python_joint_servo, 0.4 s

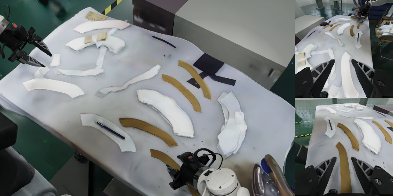R joints -97 -34 90 -99 13 12 70, 349 -240 37, 19 70 -69, 97 -26 0, 47. L joints 59 4 -44 -92 -52 -1 -65, 368 337 151, 23 -69 -68, -95 -31 0, 50. Camera 43 -345 945, 43 31 -85, 58 -82 0
right.servo_j([-1.694, -0.602, 1.568, -1.735, 0.235, 0.212, 1.228])
right.gripper.move(0.047)
left.servo_j([1.028, 0.075, -0.761, -1.609, -0.906, -0.015, -1.143])
left.gripper.move(0.050)

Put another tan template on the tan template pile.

right.servo_j([-1.683, -0.621, 1.532, -1.696, 0.215, 0.177, 1.212])
right.gripper.move(0.046)
